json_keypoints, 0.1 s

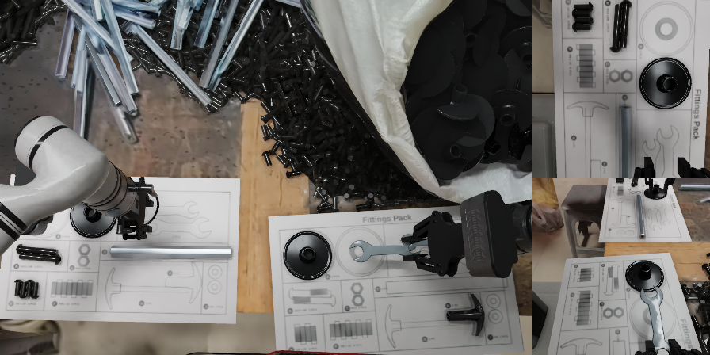R 263 -165 81, -3 58 -81, 100 6 0, 20. L 306 229 69, -1 -9 -100, 100 0 -1, 32. Camera 134 45 1034, 24 0 -97, 2 -100 0
{"right": {"points": [266.7, -234.4, 179.2, 242.9, -166.0, 81.5, 282.4, -163.7, 81.4]}, "left": {"points": [307.0, 239.4, 188.5, 332.4, 228.8, 68.8, 280.3, 228.6, 69.1]}}

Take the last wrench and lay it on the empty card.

{"right": {"points": [263.8, -264.1, 179.1, 250.0, -195.8, 80.9, 270.0, -194.8, 80.9]}, "left": {"points": [312.4, 270.3, 182.3, 338.3, 257.7, 62.9, 285.3, 257.6, 63.1]}}
